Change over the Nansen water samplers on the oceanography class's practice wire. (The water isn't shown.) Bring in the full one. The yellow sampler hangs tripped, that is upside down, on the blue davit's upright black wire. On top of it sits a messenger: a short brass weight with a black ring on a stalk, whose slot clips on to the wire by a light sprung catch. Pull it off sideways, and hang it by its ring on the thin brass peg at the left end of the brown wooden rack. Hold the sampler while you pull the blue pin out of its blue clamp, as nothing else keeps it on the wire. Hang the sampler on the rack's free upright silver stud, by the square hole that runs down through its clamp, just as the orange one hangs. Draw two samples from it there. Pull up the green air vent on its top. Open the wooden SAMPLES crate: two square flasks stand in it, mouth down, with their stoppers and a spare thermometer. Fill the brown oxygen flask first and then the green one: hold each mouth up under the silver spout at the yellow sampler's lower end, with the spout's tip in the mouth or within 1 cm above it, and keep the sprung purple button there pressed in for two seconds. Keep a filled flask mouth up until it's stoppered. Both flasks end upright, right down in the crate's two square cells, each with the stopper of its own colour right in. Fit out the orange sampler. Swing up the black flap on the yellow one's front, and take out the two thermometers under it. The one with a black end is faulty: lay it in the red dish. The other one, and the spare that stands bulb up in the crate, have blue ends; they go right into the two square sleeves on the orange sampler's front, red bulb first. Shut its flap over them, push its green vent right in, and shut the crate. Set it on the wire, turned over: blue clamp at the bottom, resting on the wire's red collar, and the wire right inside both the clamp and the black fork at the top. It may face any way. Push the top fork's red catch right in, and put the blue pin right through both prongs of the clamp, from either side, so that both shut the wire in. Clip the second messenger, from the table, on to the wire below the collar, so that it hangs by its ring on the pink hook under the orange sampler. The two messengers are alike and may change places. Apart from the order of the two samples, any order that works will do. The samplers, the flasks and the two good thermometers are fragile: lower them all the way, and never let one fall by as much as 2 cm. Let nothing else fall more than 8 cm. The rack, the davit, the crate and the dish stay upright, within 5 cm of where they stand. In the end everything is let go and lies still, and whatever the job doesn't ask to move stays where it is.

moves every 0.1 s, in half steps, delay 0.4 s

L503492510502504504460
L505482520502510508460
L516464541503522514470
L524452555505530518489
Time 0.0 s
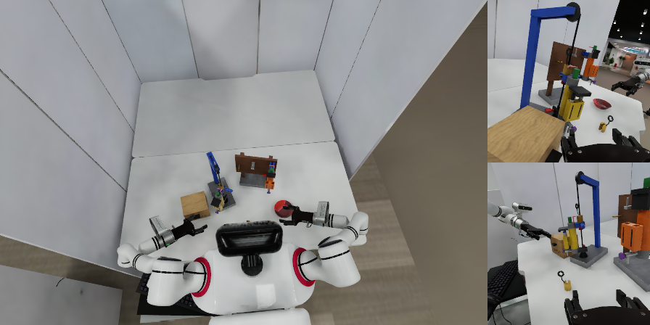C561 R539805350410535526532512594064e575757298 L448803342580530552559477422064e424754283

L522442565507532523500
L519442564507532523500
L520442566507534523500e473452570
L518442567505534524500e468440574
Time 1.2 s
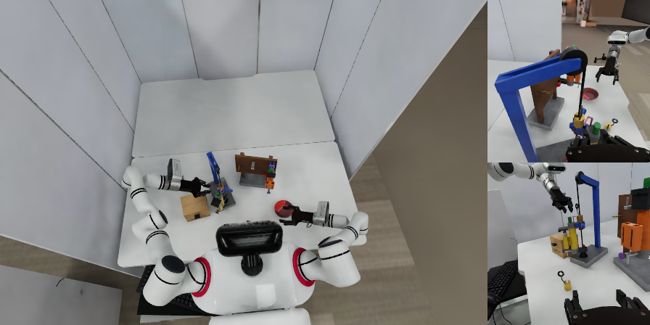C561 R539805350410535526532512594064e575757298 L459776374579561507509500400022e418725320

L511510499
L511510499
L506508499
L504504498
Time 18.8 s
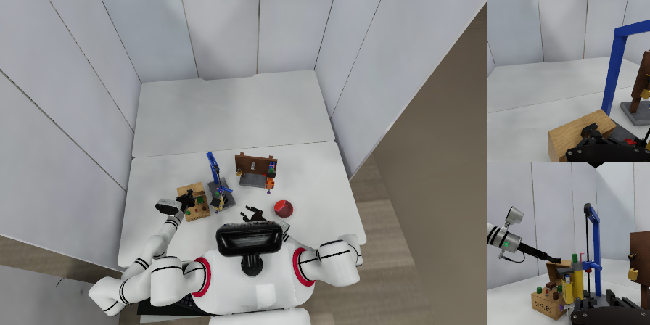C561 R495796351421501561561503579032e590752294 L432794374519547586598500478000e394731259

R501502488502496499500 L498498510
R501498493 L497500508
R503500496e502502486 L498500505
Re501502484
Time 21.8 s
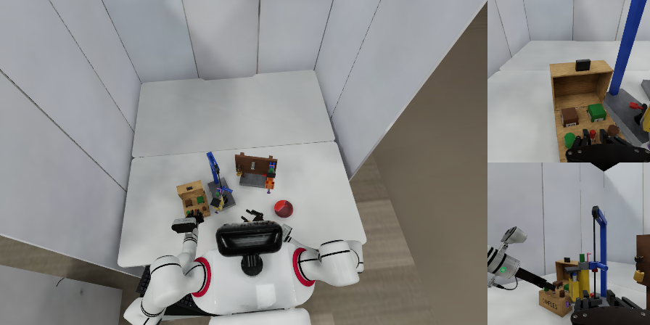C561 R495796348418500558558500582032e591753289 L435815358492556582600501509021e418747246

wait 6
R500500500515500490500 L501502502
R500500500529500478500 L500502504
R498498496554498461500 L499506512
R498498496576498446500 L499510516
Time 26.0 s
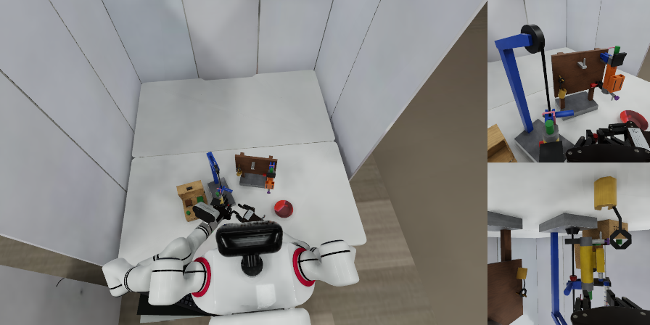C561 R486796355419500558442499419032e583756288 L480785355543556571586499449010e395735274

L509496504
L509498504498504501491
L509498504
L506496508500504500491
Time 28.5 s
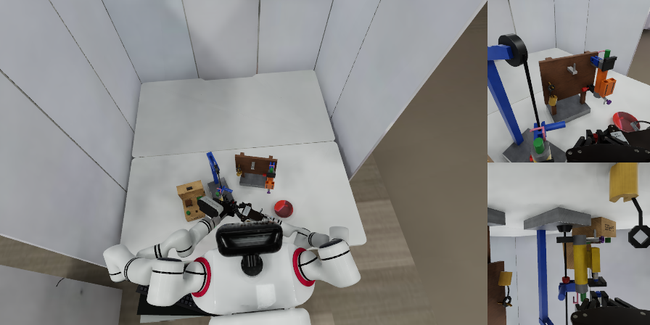C561 R482796357410498543457499410009e582753302 L485783357548556567582499442010e394732283

hold
L501500502500500500519
L501500502500500500519
L501500502500500500515
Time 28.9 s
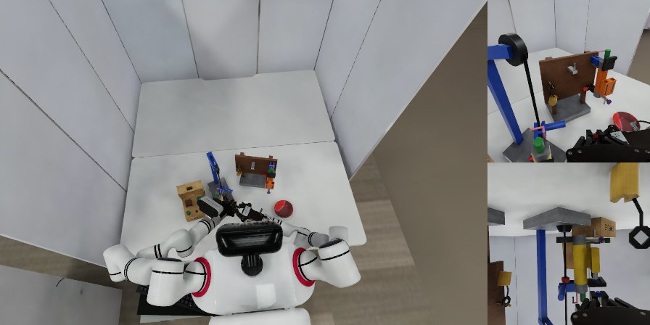C561 R482796357410499543457499410009e582753303 L485784357548556567582499443010e394732283

R497494499
R497496499
R500498500
hold
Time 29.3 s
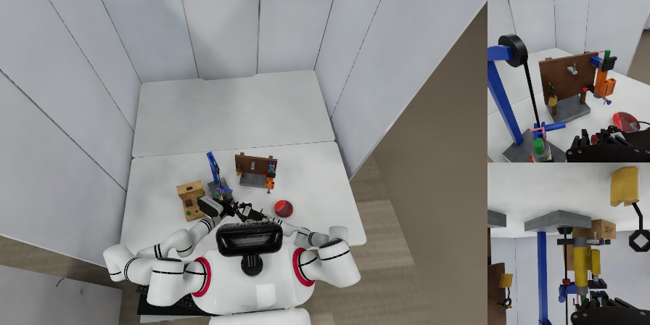C561 R482796357410499543457499410009e582753303 L485783358548556567582499442027e394732283

R499496498 L495502489
L488500481
L473504460
L459510447
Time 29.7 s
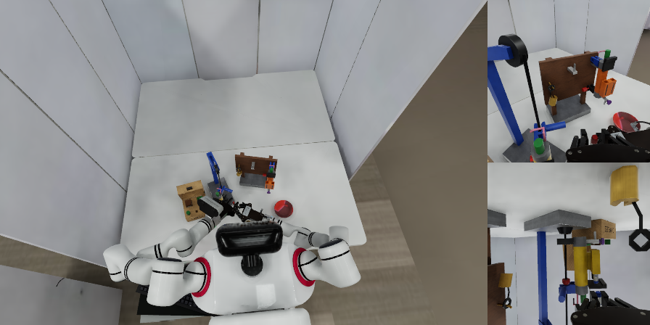C561 R482796357410499543457499410009e582753303 L485783357548556567582499442027e394732281

R500500500484500508492 L450524454505494497473
R500500500468500516492 L446530469512490494473
R498500501440500528492 L444534490516486487484
R498498501417498540492 L451528505520484483500
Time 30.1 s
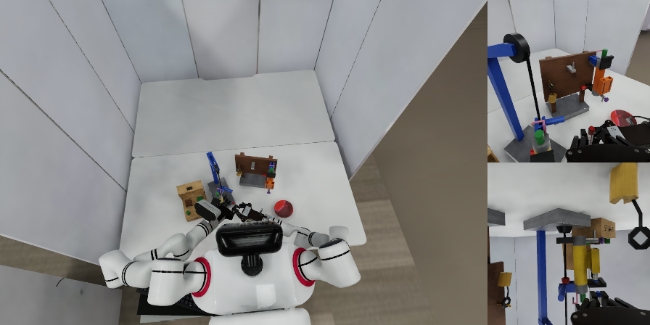C561 R482796357410499543457499410009e582753303 L481784351548556568582499442027e393731272

R499496503410498543492 L455532509522484482500
R500496504408500544492e499502498 L462532510523484479500
R499496503408500544492e498504492 L467536510527482482500
R498502496410498543492 L474536511529484483500
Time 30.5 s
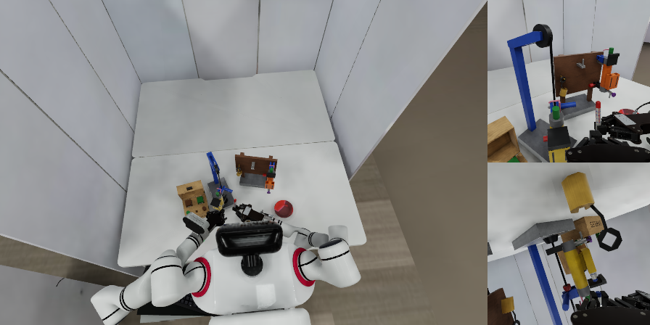C561 R482797356409499542463452420009e582753303 L470789350546542578586501449000e403734248

R496500497408498544492 L483530511523486484500
R496496502408498544492 L490520512521490487500
R499496503408498544492 L500504509512496494500
R502498504407500543492e503502492 L503496505
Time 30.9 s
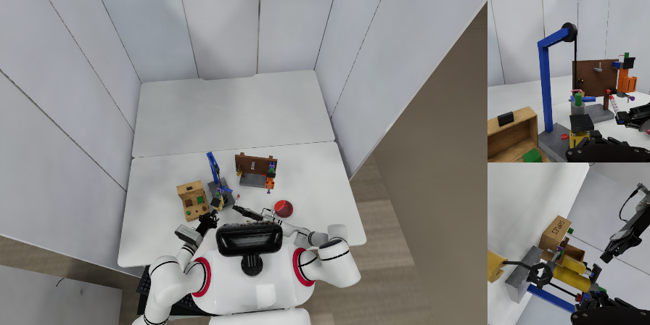C561 R482797356410499543492402482009e581753305 L460798352540521589591501459000e429746237

R500498504407500543492e504504487 L504494503e482498500
R501502497407498543492 Le478496500
R500502500408498544492 L498502496
R499498503408500544492 L496502497
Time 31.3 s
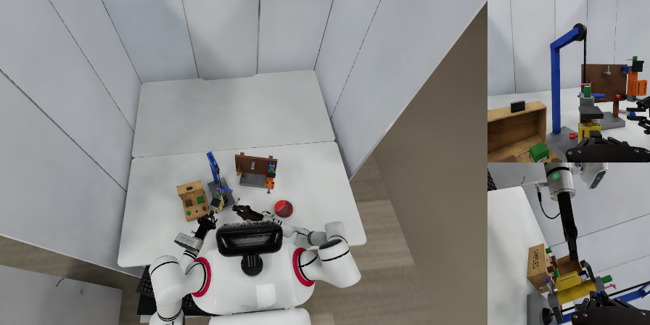C561 R482796357410499543525417550009e581752306 L460800353537513592593500462000e436751241

R499496503424500536492e503502492
R498498501438498529492e504504487
R511496499469504514492
R517486498495512503492 Le480496501
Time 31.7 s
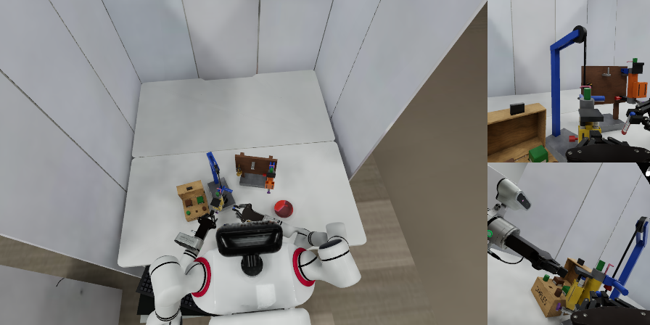C561 R482796357410499543542479588009e582752305 L459800353538513592593500462000e434751241

R539472502500524500492 Le480496501
R555464508499532498492
R543478505497522499492
R545480504497524499492
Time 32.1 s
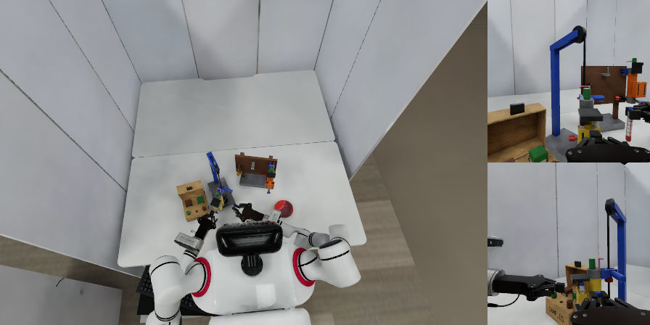C561 R484792357412498548548499588009e586752299 L460800353538512592593500462000e433750241

R553464507501530497492e516500404
R542472503498524501492
R546482506499524498492 Le483496502
R552468514502528499492 Le481496503
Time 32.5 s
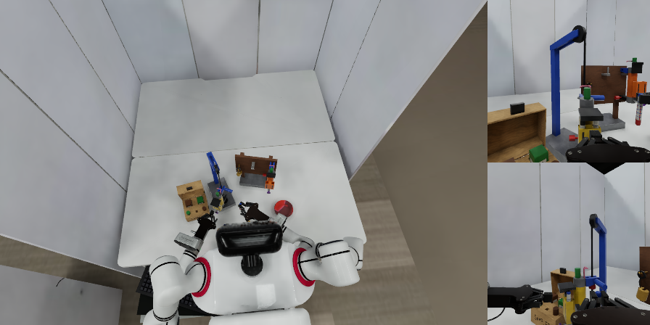C561 R492787358421498561561498579009e592752288 L459800353538513592593500462000e432750241

R545470513499524503492
R543478519499524503492
R552472527503528501492
R550472528501526502492
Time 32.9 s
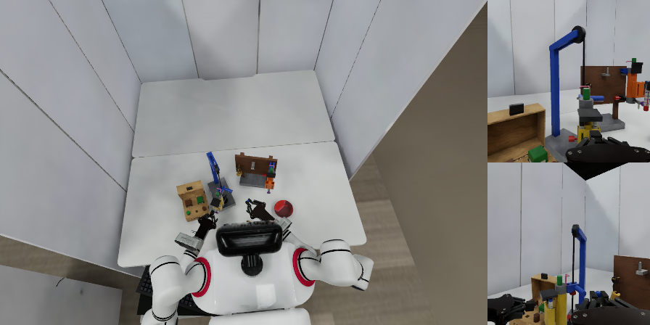C561 R503779360435497576576497565009e592751272 L459800353538513592593500462000e431750241

R549476531501522502492
R552474536504524503492
R553472538504526503492
R529484521501514502492
